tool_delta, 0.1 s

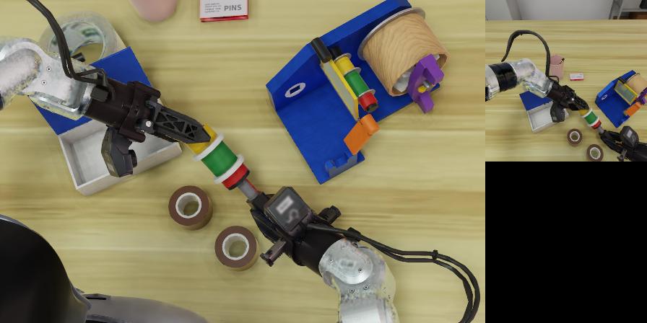R -94 821 207, -65 49 59, -70 -7 -71, 20. L -168 759 280, 75 64 -17, 57 -75 -33, 36. Camera 877, -14 94 31, 99 14 0

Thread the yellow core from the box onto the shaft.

R499501500500500500480 L499500501500499500513
